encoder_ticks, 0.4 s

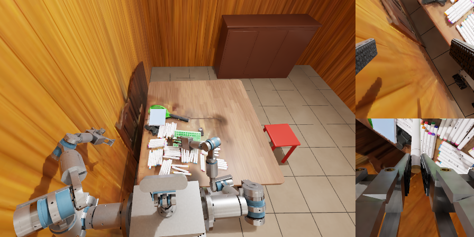R joints 130 -98 -96 -106 22 104 98, 503 -52 270, 55 48 -68, -75 -8 -66, 13. L joints 96 -107 -60 -114 -48 -47 -90, 456 370 459, 56 -2 -83, -51 -79 -32, 93. Camera -125 -38 1325, 62 -4 -78, -7 -100 -1
3529,938,952,838,2298,3232,3159,13,3144,825,1368,749,1499,1519,1026,93

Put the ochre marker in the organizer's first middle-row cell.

3529,961,933,843,2319,3216,3176,0,3143,824,1366,744,1497,1522,1027,93
